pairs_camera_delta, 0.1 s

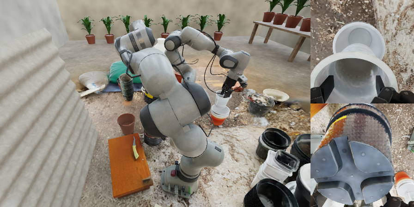R 34 -108 881, 37 79 48, 25 -59 77, 83. L 533 -55 1178, -14 78 61, -14 59 -79, 70. Camera 932, 0 -80 -60

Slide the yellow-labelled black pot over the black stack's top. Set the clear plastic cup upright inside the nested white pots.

R: position x=-1 y=+18 z=+15 grip=-10 | L: position x=+10 y=+22 z=+13 rotation rx=-0.4 ry=-0.2 rz=+0.3 grip=+18
